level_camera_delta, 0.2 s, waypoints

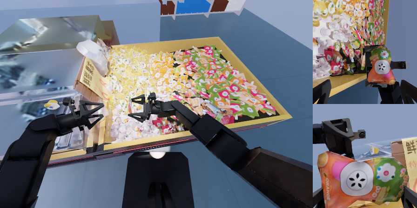R -119 426 228, -97 -23 -5, -8 15 99, 87. L -241 393 190, 71 40 58, 39 -91 15, 86. Base. Camera 747, 1 87 50, 100 -1 0

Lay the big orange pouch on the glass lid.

R500500500500500500494 L530506499499499477502 B500500500
